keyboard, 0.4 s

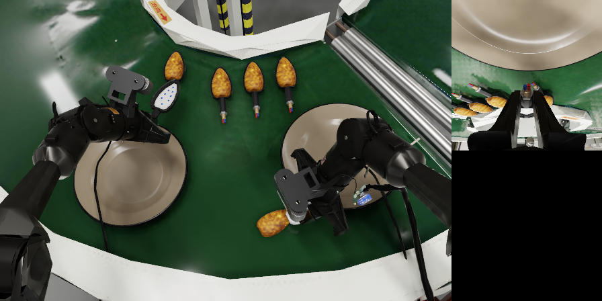R 57 813 293, -38 91 -14, 36 0 -93, 32. L -230 773 480, 23 81 54, -91 -2 42, 14. Camera 856, -9 88 46, 100 10 0

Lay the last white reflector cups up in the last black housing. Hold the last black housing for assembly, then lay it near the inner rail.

R> a54 r37 w75 i2 e15 j2 x11 L> d66 f3 s39 e40 l2 x14
